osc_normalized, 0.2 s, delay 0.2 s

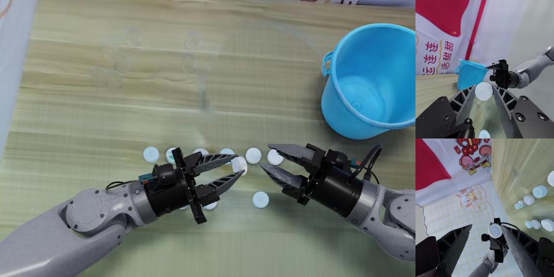R 309 -93 171, 45 89 -4, -34 13 -93, 53. L 294 -35 161, 38 -92 8, -89 -33 33, 31. Camera 139 17 862, 28 0 -96, 1 -100 1

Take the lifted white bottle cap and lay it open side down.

[0.013, -0.083, -0.019, -0.003, 0.000, -0.092, -0.39, -0.014, -0.015, -0.067, 0.111, 0.030, 0.007, 1.00]
